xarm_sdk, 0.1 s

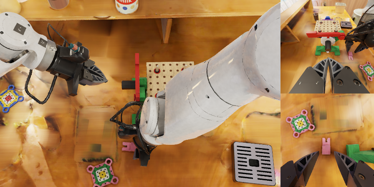R 270 34 39, 2 25 -97, 99 -11 0, 45. L 424 130 158, -2 -69 -72, -100 1 1, 6. Camera 94 39 784, 42 -1 -91, -4 -100 0
right.set_servo_cartesian([269.7, 33.7, 39.0, -179.7, -14.4, 83.4])
right.set_gripper_position(425)
left.set_servo_cartesian([424.4, 130.4, 158.2, 179.3, -43.7, -90.3])
left.set_gripper_position(59)

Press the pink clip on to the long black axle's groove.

right.set_servo_cartesian([268.8, 36.7, 36.2, -179.4, -14.7, 83.2])
right.set_gripper_position(432)
left.set_servo_cartesian([424.3, 130.1, 158.3, 179.4, -43.8, -90.3])
left.set_gripper_position(48)
